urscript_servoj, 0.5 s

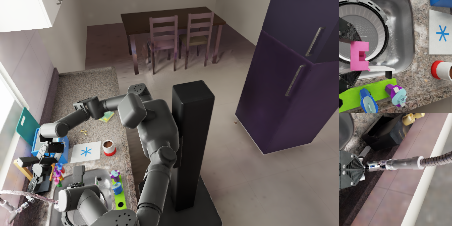R joints -75 -19 61 -79 -88 57 -30, 638 61 191, 59 42 -68, 59 -81 1, 0. L joints 60 119 56 -127 57 34 -41, 361 117 147, -5 -50 -86, -100 9 0, 47. Camera 96 690 1164, -19 -70 -69, -96 26 0
servoj([-1.3127, -0.3359, 1.0683, -1.3842, -1.5382, 0.9900, -0.5238]) # right
rq_move(255) # right
servoj([1.0439, 2.0705, 0.9858, -2.2174, 0.9864, 0.5953, -0.7186]) # left
rq_move(144) # left

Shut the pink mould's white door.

servoj([-1.2650, -0.3997, 1.0190, -1.5375, -1.6470, 1.0158, -0.6642]) # right
servoj([1.0206, 2.0673, 0.9974, -2.2232, 1.0022, 0.6106, -0.7344]) # left
rq_move(252) # left
